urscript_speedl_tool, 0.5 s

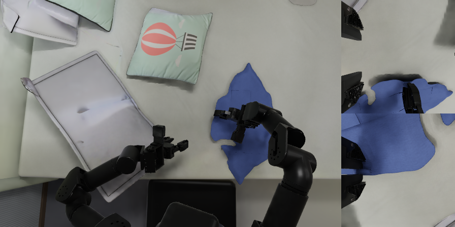R 145 1275 193, -52 84 16, -80 -55 25, 9. L -59 1171 56, 41 84 36, 91 -37 -18, 57. Camera 1337, -8 98 16, 100 8 0

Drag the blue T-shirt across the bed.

speedl(in_tool([0.097, -0.004, 0.038, 0.13, 0.17, -0.24]), a=5) # right
rq_move(255) # right
speedl(in_tool([0.000, 0.000, 0.000, 0.00, 0.00, 0.00]), a=5) # left
rq_move(76) # left
